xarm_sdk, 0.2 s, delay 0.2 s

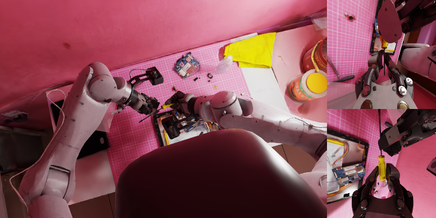R 346 -58 109, 39 54 -74, 79 21 57, 19. L 333 3 112, -39 -54 -74, -79 -21 57, 2. Camera 189 13 1015, 15 -4 -99, -27 -96 0
right.set_servo_cartesian([345.5, -57.8, 109.4, 142.4, -20.3, 120.1])
right.set_gripper_position(135)
left.set_servo_cartesian([332.5, 3.5, 111.5, 142.4, -20.2, -60.1])
left.set_gripper_position(17)

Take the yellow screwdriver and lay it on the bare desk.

right.set_servo_cartesian([345.5, -57.9, 108.3, 142.5, -20.3, 120.1])
right.set_gripper_position(0)
left.set_servo_cartesian([332.7, 3.6, 112.3, 142.4, -20.2, -59.9])
left.set_gripper_position(183)
